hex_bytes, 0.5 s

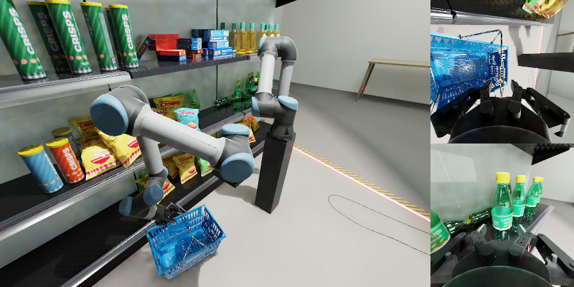R 345 452 1591, -4 30 95, 100 0 4, 77. L -208 843 650, 61 71 36, 61 -71 36, 47. Camera 1207, 0 51 86, 100 0 0

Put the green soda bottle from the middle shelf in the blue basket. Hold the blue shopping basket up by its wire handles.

85A7FE91C8008008001818048099447FB7F6802727
